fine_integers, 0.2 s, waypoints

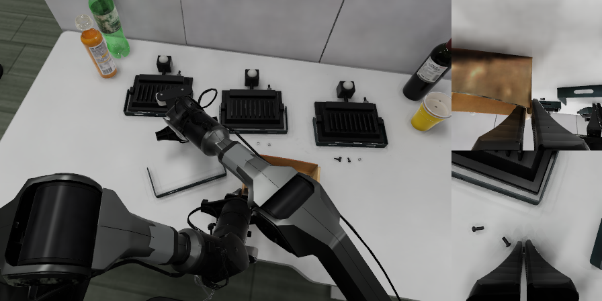R 390 144 17, 36 17 -92, 46 -89 1, 2. L 240 -20 50, 73 -4 -68, -2 100 -8, 6. Camera 13 -28 705, 45 9 -89, 19 -98 0
39020,14357,1720,-29118,-7074,-6032,194,24048,-1973,5033,-602,23214,-874,615

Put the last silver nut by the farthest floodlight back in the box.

39256,14695,5863,-28805,-7125,-6218,0,23998,-1912,5003,-705,23187,-926,232
